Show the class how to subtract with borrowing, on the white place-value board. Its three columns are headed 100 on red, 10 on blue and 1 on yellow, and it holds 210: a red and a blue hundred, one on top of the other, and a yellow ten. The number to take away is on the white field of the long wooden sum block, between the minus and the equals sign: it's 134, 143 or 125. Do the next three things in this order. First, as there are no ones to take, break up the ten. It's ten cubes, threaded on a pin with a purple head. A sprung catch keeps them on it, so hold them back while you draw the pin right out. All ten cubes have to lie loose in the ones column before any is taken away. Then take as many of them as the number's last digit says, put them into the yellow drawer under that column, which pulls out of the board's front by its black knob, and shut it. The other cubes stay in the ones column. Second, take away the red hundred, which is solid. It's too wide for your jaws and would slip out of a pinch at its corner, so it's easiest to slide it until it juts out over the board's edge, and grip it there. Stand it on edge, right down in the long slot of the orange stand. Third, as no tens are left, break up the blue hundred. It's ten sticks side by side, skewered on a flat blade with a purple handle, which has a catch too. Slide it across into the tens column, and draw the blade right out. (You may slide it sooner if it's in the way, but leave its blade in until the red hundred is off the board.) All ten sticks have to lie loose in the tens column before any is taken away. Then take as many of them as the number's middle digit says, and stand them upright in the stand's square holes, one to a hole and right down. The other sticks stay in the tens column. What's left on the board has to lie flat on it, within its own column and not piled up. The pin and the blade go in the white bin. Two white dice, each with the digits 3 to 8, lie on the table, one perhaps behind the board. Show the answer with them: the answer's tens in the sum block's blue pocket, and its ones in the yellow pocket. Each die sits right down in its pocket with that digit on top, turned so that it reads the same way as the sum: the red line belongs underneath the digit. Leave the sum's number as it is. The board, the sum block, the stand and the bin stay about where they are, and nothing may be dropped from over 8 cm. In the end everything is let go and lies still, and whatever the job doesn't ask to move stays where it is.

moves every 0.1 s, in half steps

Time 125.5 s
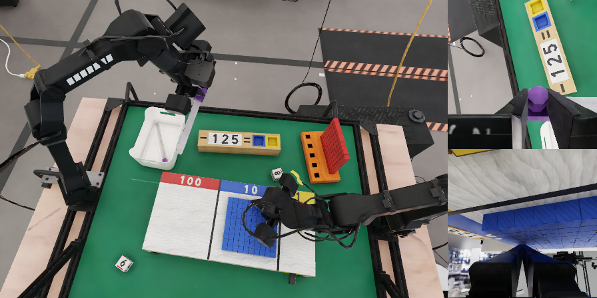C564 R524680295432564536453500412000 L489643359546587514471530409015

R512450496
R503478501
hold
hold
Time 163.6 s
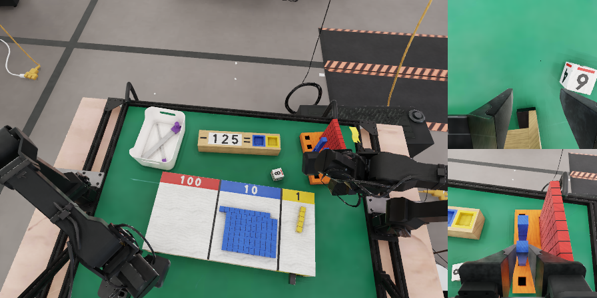C564 R579676333496569572600500506014 L445694255500599488405504532042

L414546514526542498500
L440532516516532496500
L465520512510518497500
L487508505504508500500
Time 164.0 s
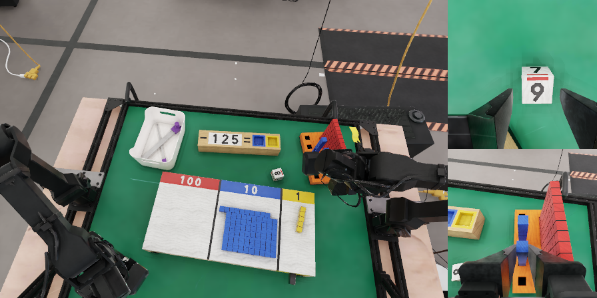C564 R579676333496569572600500506014 L435700257500600499414501551042

L496502502
hold
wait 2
L499512498
L499536498
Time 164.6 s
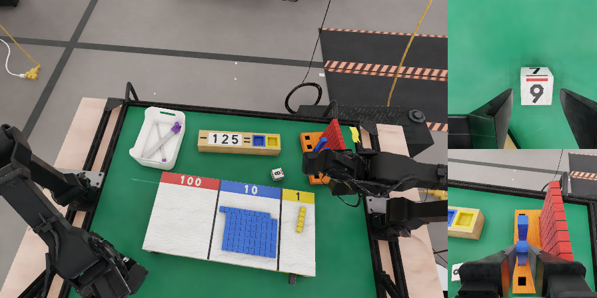C564 R579676333496569572600500506014 L434701257500600499414500551042

L500542500500498500500
L500526500
L502506499
hold
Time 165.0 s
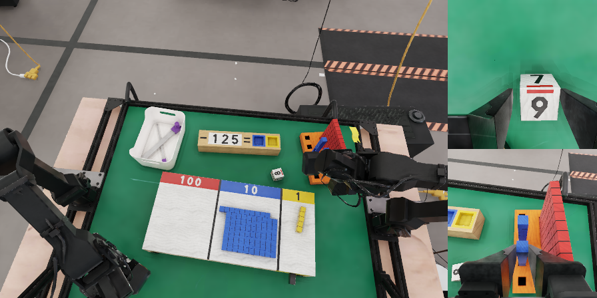C564 R579676333496569572600500506014 L434706257500600499414500551042

hold
hold
L500500500500500500460
L500500500500500500460
L500500500500500500469
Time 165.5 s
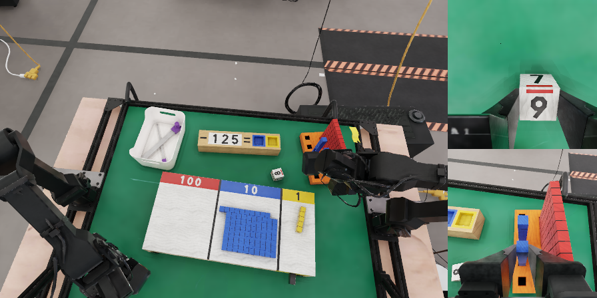C564 R579676333496569572600500506014 L434706257500600499414500551029

L500500500500500500471
L500500500500500500471
L498500501500500500471
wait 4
L500486500
L500472500
L500434500500514500490
